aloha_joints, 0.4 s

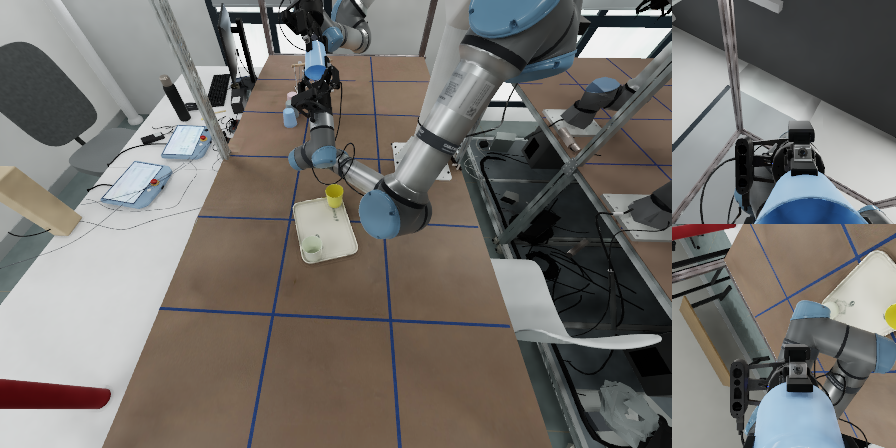R joints 50 -24 83 -39 144 132, 477 144 544, -11 84 -53, -47 -52 -72, 65. L joints -46 -123 -81 -234 -94 -71, 473 167 530, 11 -84 53, -87 17 45, 76. Camera 377 1052 914, 3 -58 -82, -100 -4 -1
[-0.804, -2.153, -1.406, -4.076, -1.641, -1.243, 0.86, 0.867, -0.424, 1.450, -0.683, 2.513, 2.305, 0.74]

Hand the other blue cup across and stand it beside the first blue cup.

[-0.804, -2.153, -1.406, -4.076, -1.641, -1.243, 1.00, 0.867, -0.424, 1.450, -0.683, 2.513, 2.305, 0.29]
